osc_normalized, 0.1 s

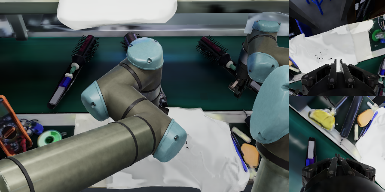R 649 -333 55, 0 0 -100, -62 79 0, 3. L 491 -2 135, 13 -1 -99, 31 95 3, 14. Camera -11 23 880, 62 -3 -78, -3 -100 1

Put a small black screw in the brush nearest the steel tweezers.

[0.081, -0.097, -0.003, 0.000, 0.000, 0.000, 1.00, 0.045, -0.140, -0.104, 0.005, 0.033, -0.030, 0.68]
